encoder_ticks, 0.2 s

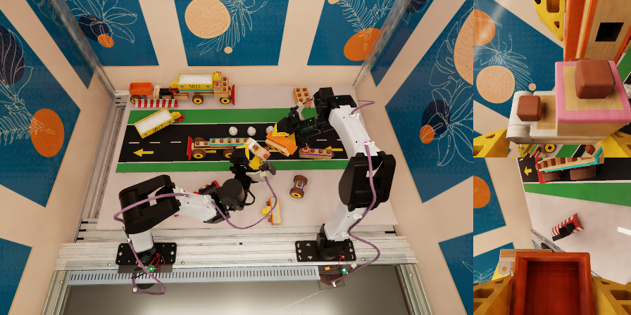R joints 3 100 90 -75 -58 12, 323 -149 219, -1 84 -54, -13 -53 -84, 51. L joints -69 104 44 68 -51 62, 276 -55 206, 95 -31 8, -11 -55 -82, 63. Camera -166 -1 943, 50 -1 -87, -1 -100 0
2083,3189,3070,1189,1391,2187,51,1260,3235,2549,2821,1470,2750,63

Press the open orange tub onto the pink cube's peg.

2083,3182,3082,1180,1375,2177,11,1260,3237,2549,2823,1471,2750,22
